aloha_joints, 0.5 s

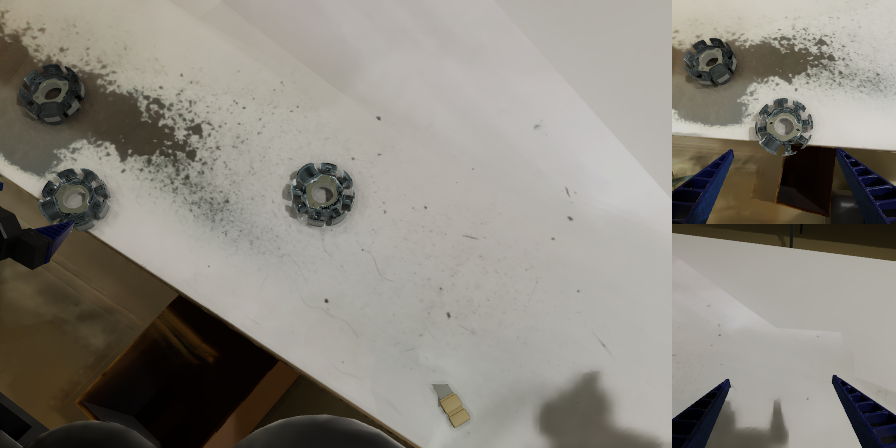R joints -17 -47 -27 -132 -60 91 -82, 433 -310 231, 76 23 -61, 29 -96 0, 103. L joints 66 42 44 -135 76 39 99, 188 479 87, 66 7 -75, 10 -100 0, 103. Camera 133 17 771, 31 20 -93, 55 -84 0
[1.143, 0.741, 0.764, -2.361, 1.319, 0.676, 1.730, 1.00, -0.298, -0.813, -0.471, -2.307, -1.053, 1.592, -1.432, 1.00]

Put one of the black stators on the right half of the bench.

[1.018, 0.766, 0.636, -2.289, 1.177, 0.669, 1.668, 1.00, -0.298, -0.813, -0.471, -2.307, -1.053, 1.592, -1.432, 1.00]
